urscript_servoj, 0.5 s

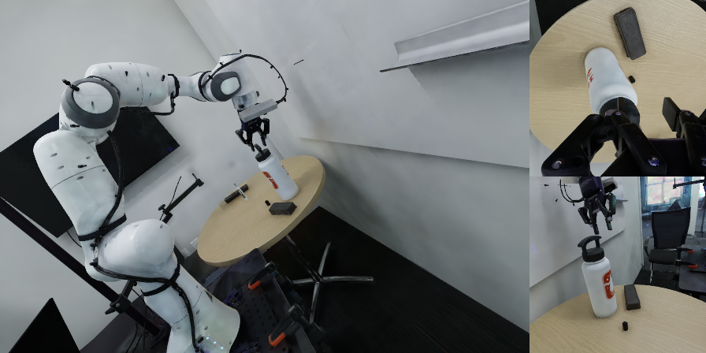R joints 51 15 -19 -105 28 111 -75, 394 -454 290, 24 25 -94, -9 97 24, 48. Camera -626 -282 546, 93 -11 -34, -30 -78 -56
servoj([0.8870, 0.2545, -0.3380, -1.8306, 0.4803, 1.9413, -1.3027])
rq_move(116)

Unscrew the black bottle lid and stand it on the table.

servoj([1.0537, 0.3352, -0.3040, -1.5678, 0.1115, 1.9010, -0.7180])
rq_move(139)
